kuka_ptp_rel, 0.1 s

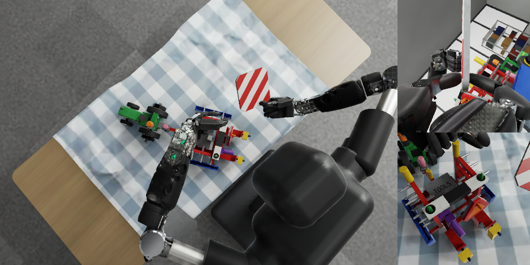R joints -31 -82 53 -118 -125 -18 14, 292 -171 158, 56 70 44, 58 5 -81, 5, tips 18 37 142, 1 68 136, -2 40 81, -17 39 79, -33 39 78. L joints -110 49 -78 -89 122 54 8, 342 -33 251, -33 -91 -26, 65 -2 -76, 41, tips 6 20 147, 21 84 137, 14 40 79, 28 40 75, 44 41 72. Camera 292 112 1104, 7 -7 -99, -70 -72 0

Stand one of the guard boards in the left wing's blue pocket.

R: GRIP(0.0)
L: PTP_REL {A1 -2.71, A2 -0.91, A3 -3.09, A4 0.47, A5 2.56, A6 -1.52, A7 0.28}
L: GRIP(36.0)
